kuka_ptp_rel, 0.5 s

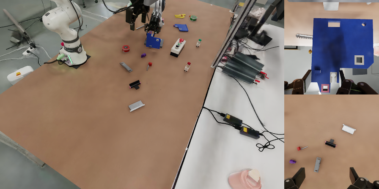R joints -2 -7 2 -101 0 96 7, 527 -528 453, 4 -2 -100, -11 -99 1, 88. L joints -20 38 -31 -116 -142 137 -2, 415 -88 139, 25 -95 -20, 97 26 0, 55. Camera 859 -1163 863, -24 55 -80, 88 47 6

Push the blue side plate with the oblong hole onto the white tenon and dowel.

L: PTP_REL {A1 0.10, A2 0.23, A3 0.16, A4 -0.24, A5 0.10, A6 -0.42, A7 0.23}
L: GRIP(14.6)
